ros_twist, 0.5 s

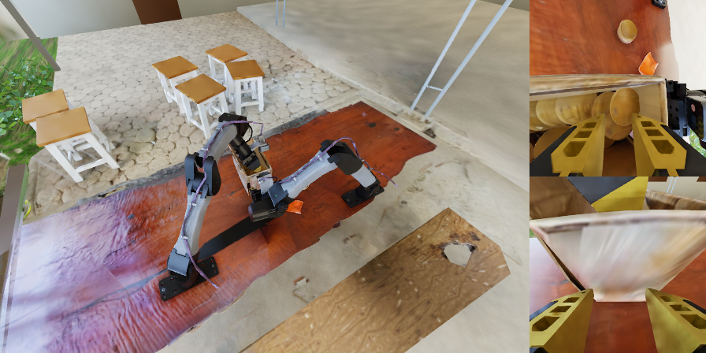R 205 19 65, 93 -7 -37, -7 -100 1, 61. L 270 6 119, -43 -38 -82, -90 13 41, 29. Camera -278 237 806, 56 -27 -79, -44 -90 0

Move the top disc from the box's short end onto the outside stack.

right_twist: {linear: {x: 0.000, y: 0.000, z: 0.000}, angular: {x: 0.00, y: 0.00, z: 0.00}}
right_gripper: {position: 0.061}
left_twist: {linear: {x: -0.007, y: 0.001, z: 0.005}, angular: {x: -0.01, y: 0.00, z: -0.01}}
left_gripper: {position: 0.029}
